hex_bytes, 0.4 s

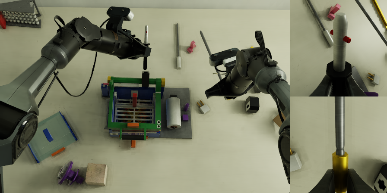R 274 778 370, 6 99 9, 95 -8 30, 15. L 21 690 454, 69 67 26, 69 -52 -49, 14. Camera 849, 3 91 42, 100 -4 0

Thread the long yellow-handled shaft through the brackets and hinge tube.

8C963273CA0A9518D5FFF8028077F9800800800FFF
